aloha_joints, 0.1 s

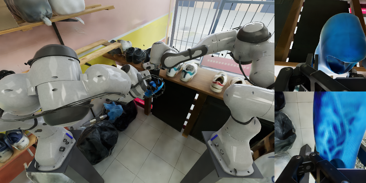R joints 152 -68 -105 -114 -65 114 -70, 428 -95 70, -14 7 -99, -57 -82 2, 69. L joints -120 52 58 -119 -108 163 50, 382 -60 96, 46 -40 -79, 58 81 -8, 89. Camera -331 -22 720, 74 5 -67, 3 -100 -4
[-2.090, 0.910, 1.006, -2.078, -1.887, 2.850, 0.874, 1.00, 2.647, -1.190, -1.827, -1.990, -1.135, 1.987, -1.221, 0.78]

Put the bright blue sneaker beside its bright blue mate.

[-2.054, 0.963, 0.982, -2.035, -1.909, 2.839, 0.883, 1.00, 2.646, -1.190, -1.828, -1.992, -1.135, 1.987, -1.222, 0.48]
